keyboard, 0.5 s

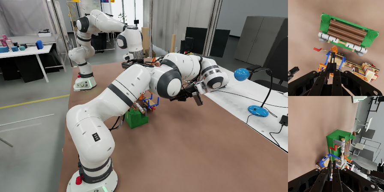R 188 537 816, -86 49 10, -50 -82 -27, 7. L -19 451 889, 13 99 -3, -75 12 66, 12. Camera 716, 0 53 85, 100 0 0

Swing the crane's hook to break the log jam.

R> x1 L> d49 f6 s29 i5 e12 l7 x12
